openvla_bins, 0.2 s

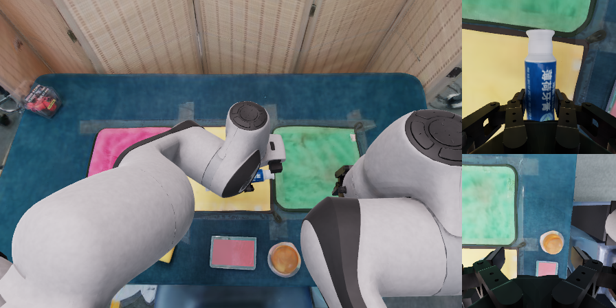R 217 121 565, 5 42 90, 2 90 -43, 85. L 39 65 813, 2 41 91, 11 90 -41, 35. Camera 859, -2 -41 -91

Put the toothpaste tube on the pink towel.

128 128 128 128 128 128 255 108 121 124 128 128 128 1
